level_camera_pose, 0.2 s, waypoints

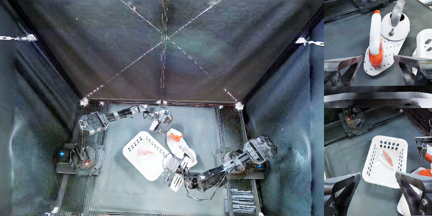R 40 919 142, -61 71 36, 51 0 86, 60. L 60 1120 410, 68 61 -40, -51 0 -86, 60. Camera 1261, 2 89 45, 100 -2 0
R510730285439571536551500586060 L515780352568561460449500414060

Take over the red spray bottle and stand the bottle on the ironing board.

R510730285439571536551500586062 L511773355569561460449501414062
